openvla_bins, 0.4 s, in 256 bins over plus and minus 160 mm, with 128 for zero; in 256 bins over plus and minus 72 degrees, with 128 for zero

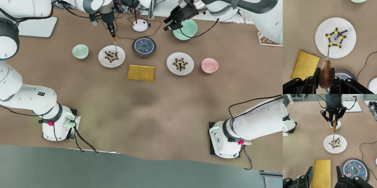R 130 -366 844, -72 23 66, 7 -91 40, 49. L -174 -372 979, 5 38 92, -28 -88 38, 24. Camera 1044, 1 -40 -92

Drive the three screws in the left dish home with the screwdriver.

128 128 128 128 128 128 140 128 128 128 128 128 128 0
